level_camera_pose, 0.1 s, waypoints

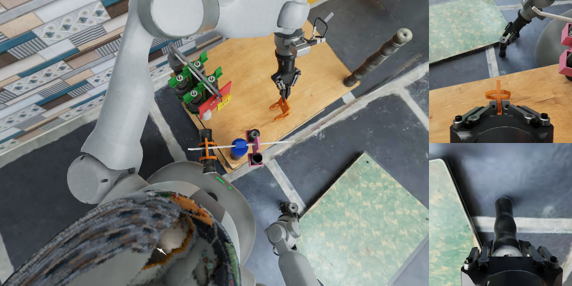R 358 1127 -59, 41 87 27, -55 0 84, 45. L 248 780 327, 18 87 -46, -93 0 -37, 6. Camera 1257, 0 98 21, 100 0 0
R589782235541587527445500584045 L562695332518587454407500463006

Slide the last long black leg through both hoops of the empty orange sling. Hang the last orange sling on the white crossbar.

R592768239526591532453483586000 L562684328528586458417500444000
